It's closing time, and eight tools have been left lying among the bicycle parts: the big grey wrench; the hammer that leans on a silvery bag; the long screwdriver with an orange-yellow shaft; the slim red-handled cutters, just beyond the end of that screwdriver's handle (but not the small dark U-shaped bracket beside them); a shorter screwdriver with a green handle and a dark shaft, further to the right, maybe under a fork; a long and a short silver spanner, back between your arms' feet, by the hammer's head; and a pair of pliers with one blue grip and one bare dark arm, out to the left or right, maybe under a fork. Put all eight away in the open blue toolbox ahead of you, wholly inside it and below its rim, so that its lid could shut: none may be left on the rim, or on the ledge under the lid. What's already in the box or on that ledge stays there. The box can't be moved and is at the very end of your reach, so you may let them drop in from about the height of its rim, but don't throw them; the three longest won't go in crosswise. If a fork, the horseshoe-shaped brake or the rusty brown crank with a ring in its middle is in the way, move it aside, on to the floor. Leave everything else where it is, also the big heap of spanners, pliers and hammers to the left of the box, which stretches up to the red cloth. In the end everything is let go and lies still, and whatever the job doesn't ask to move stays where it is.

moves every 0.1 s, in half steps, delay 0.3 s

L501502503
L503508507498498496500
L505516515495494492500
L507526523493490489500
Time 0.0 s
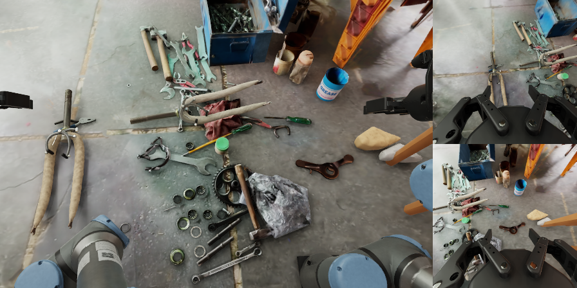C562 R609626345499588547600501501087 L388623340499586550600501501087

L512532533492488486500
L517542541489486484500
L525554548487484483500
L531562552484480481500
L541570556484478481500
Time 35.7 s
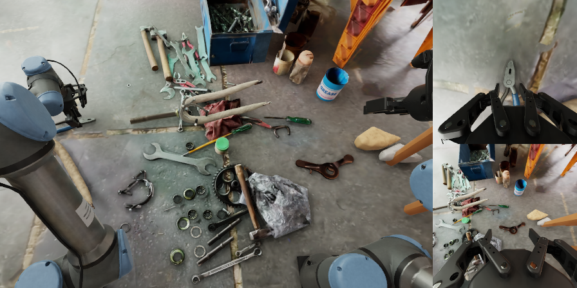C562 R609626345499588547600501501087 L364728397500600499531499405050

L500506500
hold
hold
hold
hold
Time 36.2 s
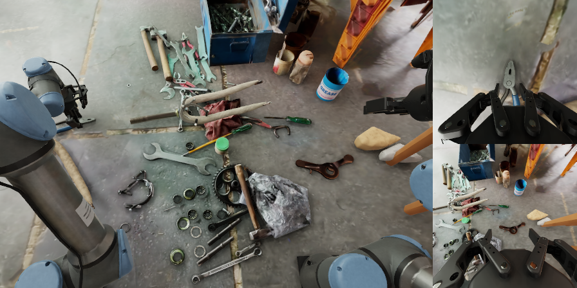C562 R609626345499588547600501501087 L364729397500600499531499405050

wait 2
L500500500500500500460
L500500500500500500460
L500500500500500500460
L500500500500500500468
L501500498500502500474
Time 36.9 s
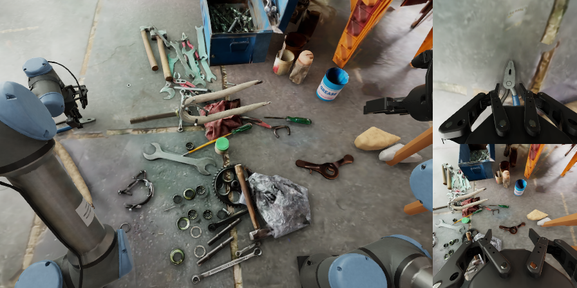C562 R609626345499588547600501501087 L364729397500600499531499405032

L501500498500502500474
L501500498500500500474
hold
hold
hold
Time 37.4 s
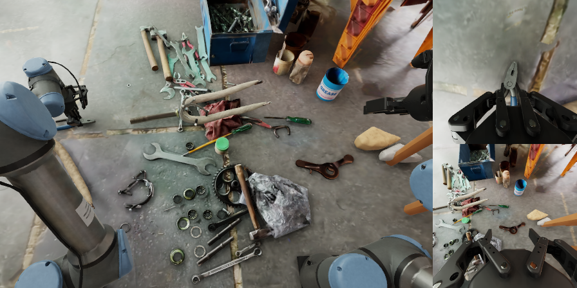C562 R609626345499588547600501501087 L364729397500600499530499405026

hold
L502486501
L502474501
L501466503
L504466505
L507466507
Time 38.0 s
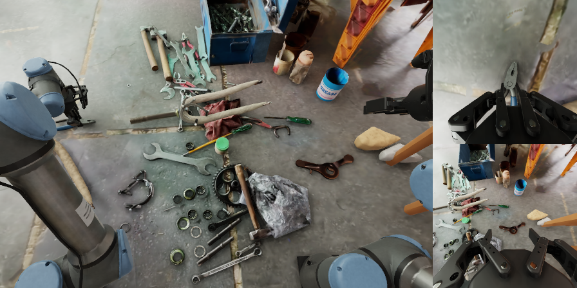C562 R609626345499588547600501501087 L365728396500600499531499405026

L510466506
L514470508
L518472509
L522474511
L512482507
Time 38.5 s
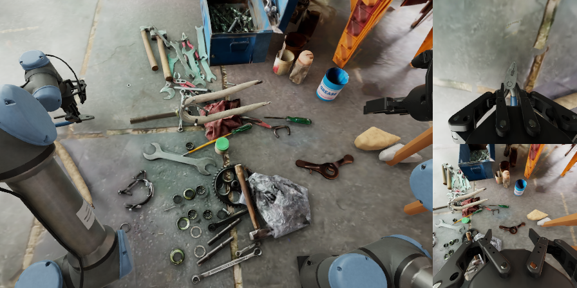C562 R609626345499588547600501501087 L366721397500600499531499405026

L504490505
L498496503
L498496503
L498496503
hold
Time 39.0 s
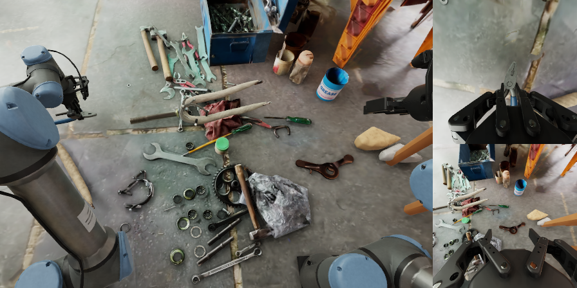C562 R609626345499588547600501501087 L369718398500600499531499405026

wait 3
L504500498
L514502492500494500490
L530504481500486500490
L547504473500476500490
L561504462500470500490
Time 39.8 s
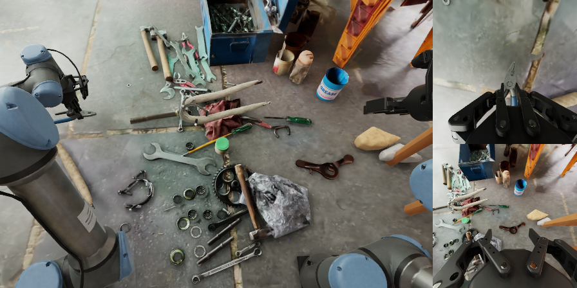C562 R609626345499588547600501501087 L369718398500600499532499405026

L569506456500464500490
L577508446500460500490
L583510441500456500490
L585510435500456500490
L585512430500454500490
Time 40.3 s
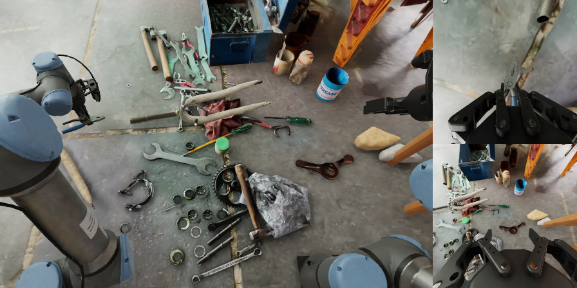C562 R609626345499588547600501501087 L383719389500600499554499416026

L582512428500454500490
L577512428500454500490
L569512430500458500490
L562512433500460500490
L554512439500466500490
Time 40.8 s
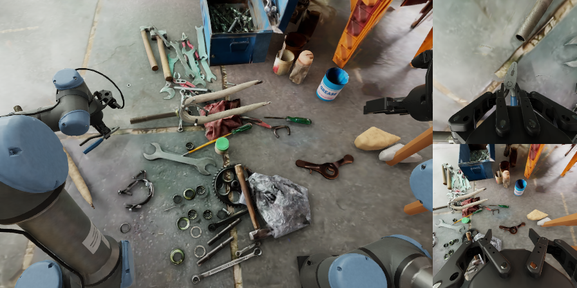C562 R609626345499588547600501501087 L401721374500600499580499440026

L544510447500472500490
L532508459500480500490
L520504475500486500490
L509502489500494500490
L504502498
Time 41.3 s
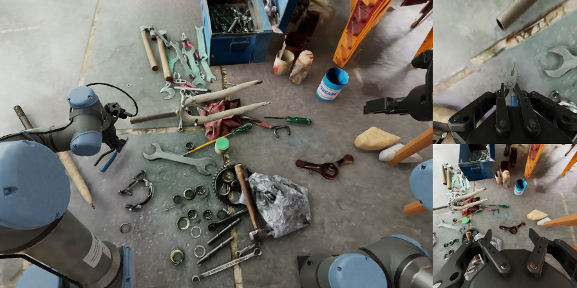C562 R609626345499588547600501501087 L412723361500600499593499463026

hold
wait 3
L501506498
L501508498
L500510500
L500510500
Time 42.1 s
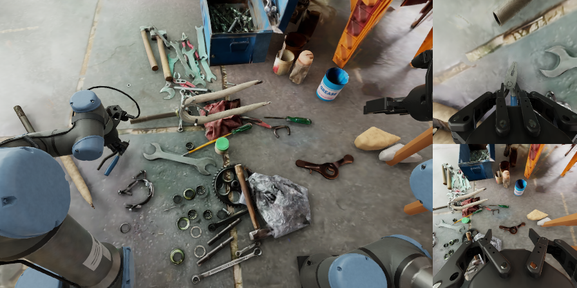C562 R609626345499588547600501501087 L413724360500600499594499465026

L500510500
L501508498
L500508500
L500506500
L500506500
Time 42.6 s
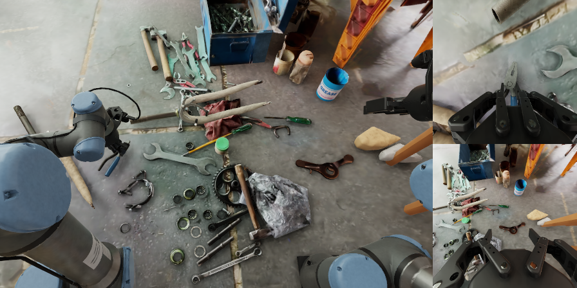C562 R609626345499588547600501501087 L413726360500600499594499465026

L501506498
L501508498
L500508500
L500506500
L500506500
